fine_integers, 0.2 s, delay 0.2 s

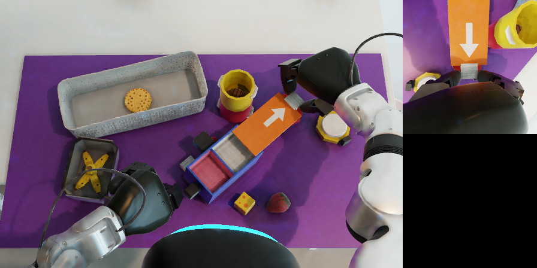R 406 -115 66, -4 33 -94, 68 70 22, 24, tips -30 68 135, -29 99 126, -56 41 57. L 220 134 40, 42 28 -86, 40 -91 -10, 53, tips 7 52 133, 7 114 137, 44 42 57. Camera 13 6 855, 37 4 -93, 8 -100 -1
40568,-11458,6590,-10639,-27496,-4518,2437,-3026,6753,13472,-2883,9896,12650,-5637,4053,5678,21969,13426,3960,-27929,-5529,-7198,5282,650,5192,13339,704,11384,13662,4351,4228,5719

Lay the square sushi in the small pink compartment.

40552,-11489,6598,-10643,-27493,-4508,0,-3021,6802,13458,-2890,9916,12655,-5637,4054,5676,22033,13328,2545,-27880,-5440,-7305,5526,638,5230,13338,695,11327,13657,4350,4229,5713
